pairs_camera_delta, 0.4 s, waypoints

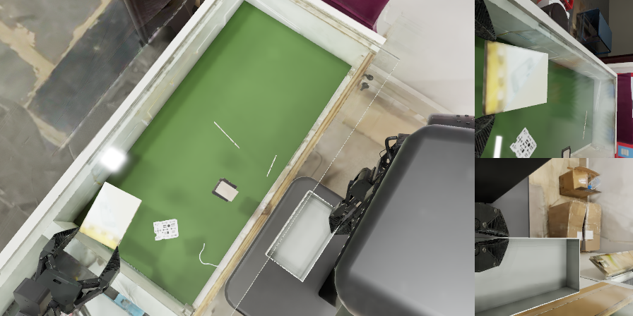R 227 165 877, -40 71 59, -81 -57 13, 2. L -291 162 815, 35 -66 66, 90 43 -5, 89. Camera 850, 0 -20 -98

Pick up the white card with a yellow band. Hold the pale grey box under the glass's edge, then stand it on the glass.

R: position x=-78 y=+78 z=-25 rotation rx=-0.3 ry=-1.4 rz=-0.4 grip=-2 | L: position x=+0 y=+0 z=+0 rotation rx=+0.0 ry=+0.0 rz=+0.0 grip=-41
